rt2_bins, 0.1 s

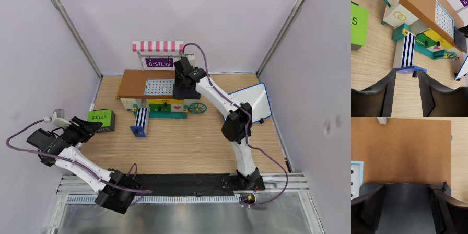R 499 -40 195, 77 -3 -64, -2 -100 2, 69. L 212 374 246, 92 -22 -34, 7 -74 67, 34. Camera -116 13 863, 51 2 -86, -1 -100 -2

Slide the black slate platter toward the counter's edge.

0 131 129 128 128 129 128 50 128 128 128 128 128 128 157
